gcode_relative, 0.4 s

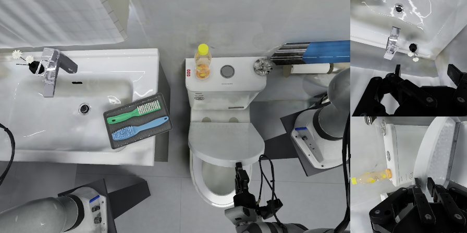R -49 -152 416, 84 -26 -47, -43 19 -88, 20. L 352 531 821, 50 1 -86, 0 100 1, 87. Camera 10 -13 1290, 24 3 -97, -31 -94 -11

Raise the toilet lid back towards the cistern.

T1 G91 G1 X50.7 Y-19.2 Z25.8 A-0.9 B0.1 C-0.7 S21.0
T2 G91 G1 X0.0 Y0.0 Z0.0 A0.0 B0.0 C0.0 S87.5
